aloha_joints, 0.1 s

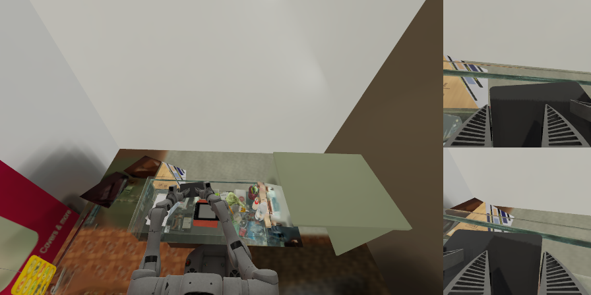R joints -48 10 -21 -81 15 -53 -7, 688 109 26, 68 39 -62, 36 -92 -18, 79. L joints 63 13 -6 -106 -22 64 -4, 667 248 24, 76 -18 -63, -8 -98 18, 79. Camera -43 -56 1279, 69 0 -73, 2 -100 1
[1.107, 0.233, -0.104, -1.843, -0.387, 1.109, -0.070, 0.65, -0.840, 0.174, -0.375, -1.419, 0.264, -0.931, -0.130, 0.66]

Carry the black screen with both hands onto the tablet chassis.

[1.110, 0.232, -0.106, -1.841, -0.388, 1.107, -0.072, 0.67, -0.843, 0.174, -0.375, -1.422, 0.267, -0.937, -0.131, 0.67]
